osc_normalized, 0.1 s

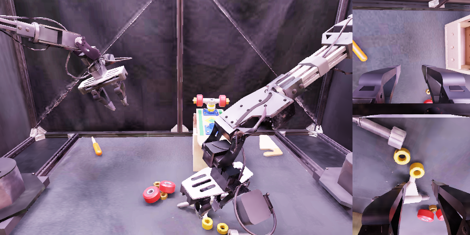R -68 -44 45, 18 8 -98, -46 89 -1, 35. L 245 202 196, 32 -38 -87, -15 -92 35, 36. Camera -467 43 409, 94 -4 -34, -4 -100 0

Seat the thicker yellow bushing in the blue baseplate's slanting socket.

[-0.002, 0.001, 0.001, 0.000, 0.000, 0.000, -0.25, 0.000, 0.000, 0.000, 0.000, 0.000, 0.000, -0.20]
